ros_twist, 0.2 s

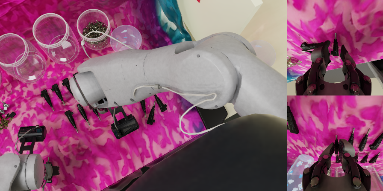R 408 28 32, 0 0 -100, 1 100 0, 11. L 317 266 20, 0 0 -100, -43 -90 0, 23. Camera 195 22 1050, 17 -10 -98, -49 -87 0

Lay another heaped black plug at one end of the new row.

right_twist: {linear: {x: 0.002, y: -0.002, z: -0.020}, angular: {x: -0.02, y: -0.01, z: 0.01}}
right_gripper: {position: 0.007}
left_twist: {linear: {x: 0.002, y: -0.001, z: -0.005}, angular: {x: 0.00, y: -0.02, z: 0.00}}
left_gripper: {position: 0.012}
